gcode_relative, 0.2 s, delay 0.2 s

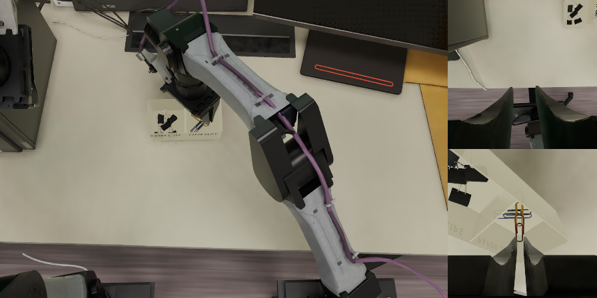R 366 23 45, 3 0 -100, 72 -69 2, 8. L 275 270 311, 48 -1 -88, -2 -100 -1, 27. Camera 2 11 818, 35 -3 -93, -2 -100 3

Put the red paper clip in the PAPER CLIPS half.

T1 G91 G1 X-0.4 Y-0.4 Z-0.7 A0.0 B0.0 C0.0 S0.0
T2 G91 G1 X0.0 Y0.0 Z0.0 A0.0 B0.0 C0.0 S26.1
